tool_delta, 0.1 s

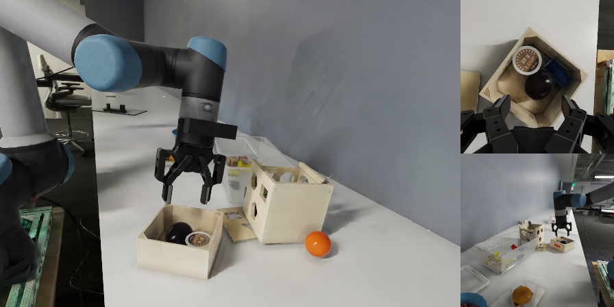R -66 260 486, -8 97 -23, -88 -17 -44, 68. Camera 367, 3 31 95, 100 -8 0

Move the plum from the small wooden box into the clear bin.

R506502509500500501501
